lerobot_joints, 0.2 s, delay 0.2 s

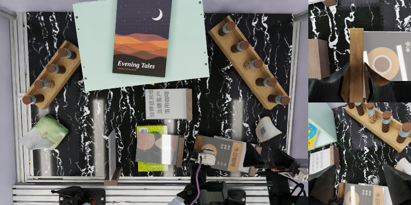R joints -17 55 56 -28 -16 6, 311 -343 279, 91 2 -42, -9 -97 -24, 87. L joints -76 134 106 -36 -40 -57, 219 -186 50, 71 -17 -69, -17 -98 7, 23. Camera 516 4 1006, -10 -1 -100, 1 -100 1
{"right_j1.pos": -17.2, "right_j2.pos": 54.6, "right_j3.pos": 56.0, "right_j4.pos": -27.9, "right_j5.pos": -16.3, "right_j6.pos": 6.2, "right_grip.pos": 100, "left_j1.pos": -75.6, "left_j2.pos": 133.6, "left_j3.pos": 106.1, "left_j4.pos": -35.9, "left_j5.pos": -39.6, "left_j6.pos": -57.4, "left_grip.pos": 27}

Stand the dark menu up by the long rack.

{"right_j1.pos": -27.0, "right_j2.pos": 63.8, "right_j3.pos": 67.5, "right_j4.pos": -51.0, "right_j5.pos": -47.5, "right_j6.pos": -2.7, "right_grip.pos": 97, "left_j1.pos": -74.5, "left_j2.pos": 115.1, "left_j3.pos": 90.2, "left_j4.pos": -27.2, "left_j5.pos": -45.5, "left_j6.pos": -76.2, "left_grip.pos": 0}
